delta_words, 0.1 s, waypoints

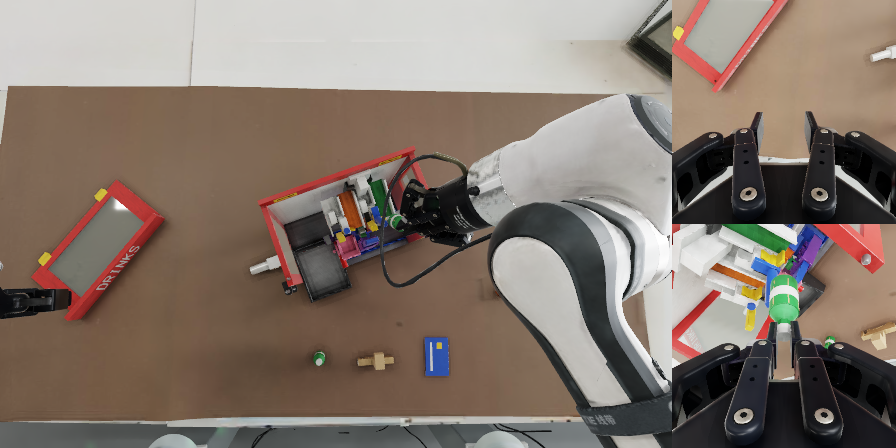R 126 590 82, -43 89 -11, 75 29 -59, 13. L -402 549 -32, 0 100 0, 100 0 6, 41. Camera 890, 2 99 14, 100 -2 0

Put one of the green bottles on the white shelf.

R left 6 down 23 away 18 tipaway 1 close 12 L right 4 up 1 away 1 tipaway 0
